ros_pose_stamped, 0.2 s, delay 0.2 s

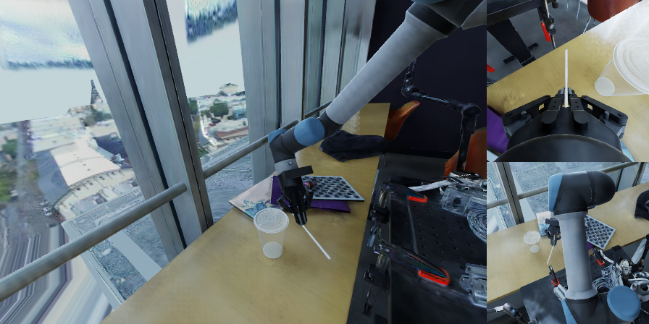R 558 48 57, -45 36 -82, 62 78 0, 8. Camera 393 509 481, 58 -71 -40, -79 -60 -10
pose: {position: {x: 0.5583, y: 0.0475, z: 0.0567}, orientation: {x: -0.315, y: -0.899, z: -0.102, w: 0.286}}
gripper: {position: 0.0079}

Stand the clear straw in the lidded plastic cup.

pose: {position: {x: 0.5613, y: 0.0474, z: 0.0630}, orientation: {x: -0.309, y: -0.902, z: -0.106, w: 0.283}}
gripper: {position: 0.0078}
